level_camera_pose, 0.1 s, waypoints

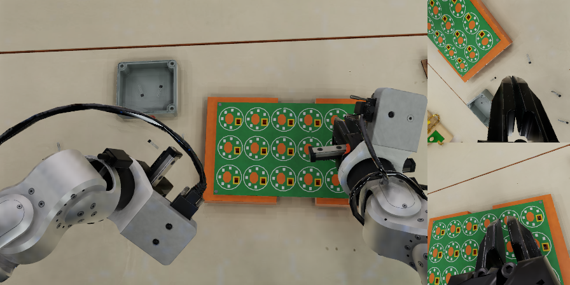R 100 627 190, -14 63 76, 99 9 10, 8. L -106 605 114, 32 93 16, -66 34 -67, 2. Camera 690, -8 96 26, 100 8 0
R525657298486563576599509510008 L473651278532593516434534433002

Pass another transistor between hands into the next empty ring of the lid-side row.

R517647295456562564590531532008 L478648280532593520415537463000
